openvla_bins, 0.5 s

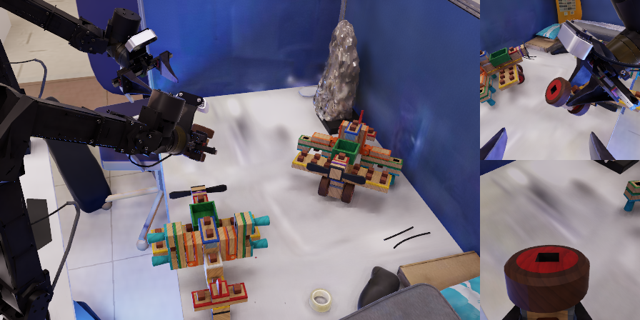R -95 -39 1005, 40 1 92, 87 31 -38, 31. L -176 -172 1036, 72 59 -37, -69 52 -51, 66. Camera 740, 0 -78 -63

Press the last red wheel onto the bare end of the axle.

129 140 139 94 139 194 0 128 128 128 128 128 128 193
